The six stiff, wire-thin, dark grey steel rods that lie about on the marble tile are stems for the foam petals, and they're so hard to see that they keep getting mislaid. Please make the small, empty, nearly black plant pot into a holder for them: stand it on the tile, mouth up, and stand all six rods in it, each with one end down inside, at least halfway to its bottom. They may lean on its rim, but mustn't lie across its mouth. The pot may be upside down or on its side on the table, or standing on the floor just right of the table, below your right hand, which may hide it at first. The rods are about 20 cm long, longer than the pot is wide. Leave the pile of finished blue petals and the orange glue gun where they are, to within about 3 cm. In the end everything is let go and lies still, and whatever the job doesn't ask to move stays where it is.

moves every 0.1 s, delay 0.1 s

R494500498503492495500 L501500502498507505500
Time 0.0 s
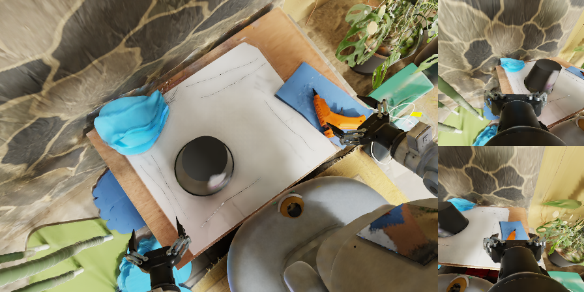C581 R573729311447561559576503565104e663653201 L456727244482556581597496525104e524649119

R488500496506484490500 L502500503496513511500
R480499496510476487494e533500546 L504501505495519516494
R475499494512471486494e535500557 L506503506494524519494
R474500493514469486492 L505503506494526521492
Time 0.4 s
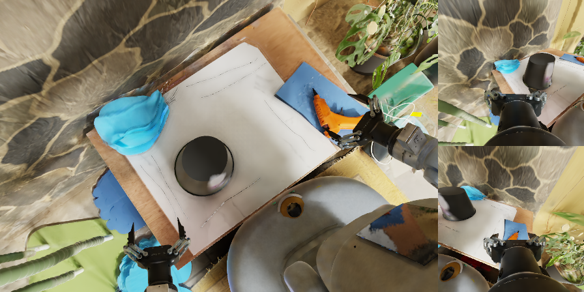C581 R567730310441565549549481585099e672653215 L458727246490558581598519498099e514646117

R473501493514469487495 L505503506495526521495
R473502493515468488493 L506503507496526520493
R473501494516468489495 L505503507496526521495
R474502493517469491493 L504503507498526521493
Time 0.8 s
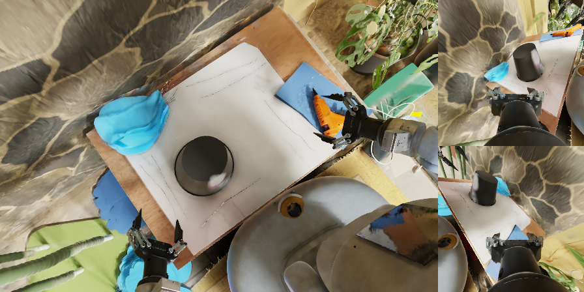C581 R556730307434567534500455590091e679653239 L461728249502562578579547460092e499642118

R473502494517468492495 L505503507499527520495
R474504493517468493493 L503505506499527521493
R474502496519469495495 L503504507500527521495
R474504494519469497494 L504504507502527520494
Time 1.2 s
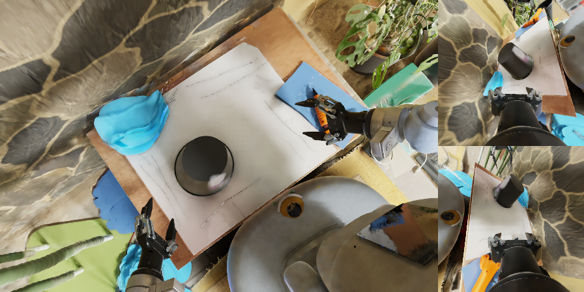C581 R544730305428567519457436564084e678654260 L464729251514565575538566435084e486639121

R474504495519469498500 L503504508503526520500
R476505496520470499500 L503505507503526520500
R475504496520470500500 L504504507504527520500
R475505496520470502500 L503504507505527520500
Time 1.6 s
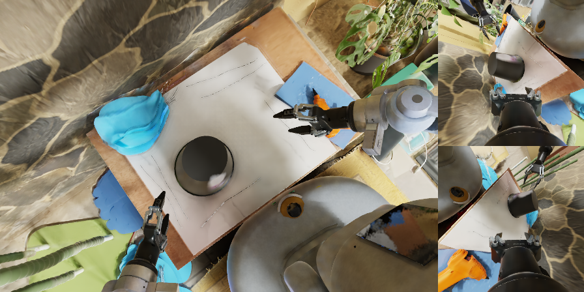C581 R534732302424565503437424517080e672657273 L466731254523566571489574434081e475637126

R475503497520470504500 L503504507506526519500e467488519
R477505496520471505500 L502504507507526518500e465486520
R476504497520471507500 L502506505507527519500
R478505496520472508500 L502506506508526519500
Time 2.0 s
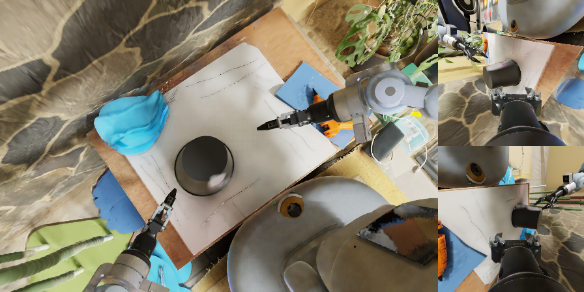C581 R523732299420559486448422465080e662660284 L468733255532567567444571456081e465635133

R479505497520472509500e474497535 L502504507510526518500
R480505495520472511500e473494537 L502503507511526518500e484501517
R481505498521473512500 L501503506511525518500e486503517
R483506497520474514500 L501503506512526517500
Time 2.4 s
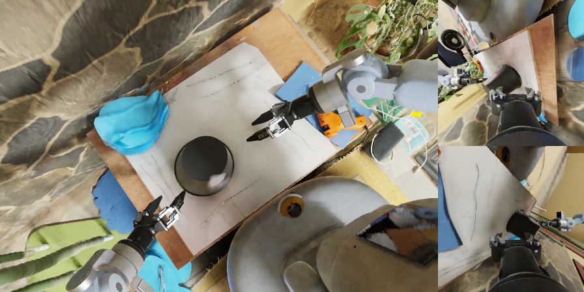C581 R514733296420552470484433427080e651661296 L469735257540566564417555495081e459636140

R483505497520474515500 L501503507513526517500
R486506498520475516500 L501503508515525516500
R485504498519476518500 L503502508515525515500
R489506499518478518500 L502503506515523515500
